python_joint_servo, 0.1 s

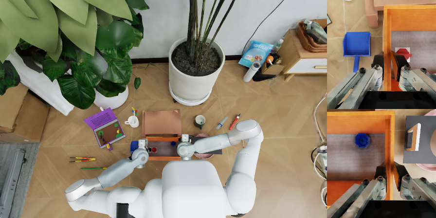R joints 11 61 -90 112 136 15 65, 329 -70 174, 25 -2 -97, -8 -100 0, 13. L joints 49 -33 27 -118 -91 25 -57, 352 196 173, 41 -4 -91, -8 -100 0, 13. Camera 44 59 1506, 41 0 -91, -5 -100 -2
right.servo_j([0.192, 1.063, -1.571, 1.955, 2.371, 0.257, 1.136])
right.gripper.move(0.013)
left.servo_j([0.848, -0.582, 0.468, -2.062, -1.593, 0.445, -0.999])
left.gripper.move(0.013)

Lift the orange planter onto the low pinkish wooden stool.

right.servo_j([0.258, 1.023, -1.519, 2.048, 2.408, 0.242, 1.211])
right.gripper.move(0.000)
left.servo_j([0.822, -0.535, 0.422, -2.166, -1.689, 0.476, -1.083])
left.gripper.move(0.000)
